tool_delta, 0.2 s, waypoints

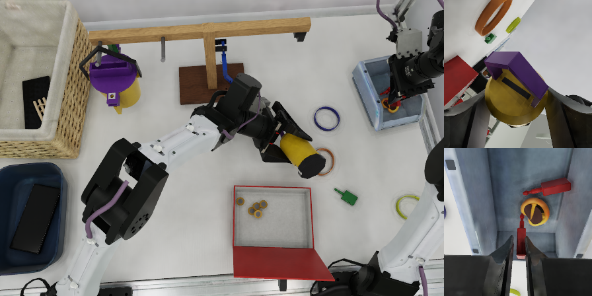R 425 740 391, -6 97 24, 97 0 24, 10. L 166 715 251, 90 42 -14, 42 -71 56, 58. Camera 811, -1 94 33, 100 1 0

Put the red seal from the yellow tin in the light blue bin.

R501502509501500499516 L499500500500499500458
